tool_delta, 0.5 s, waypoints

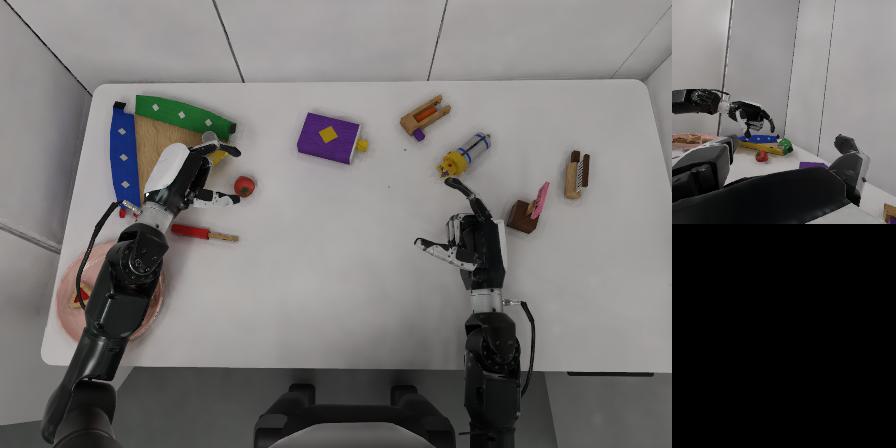R 138 699 249, -87 -28 40, 45 -11 89, 96, tips -15 93 172, -13 213 166, -14 119 104, -35 126 109, -55 129 106. L -205 750 343, 71 68 17, 1 -25 97, 67, tips 4 105 177, 2 195 172, 10 120 106, 31 124 110, 49 127 105. Camera 849, -3 95 32, 100 3 0

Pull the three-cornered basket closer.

R500500500 L527536492516536520491t500503500i500497500
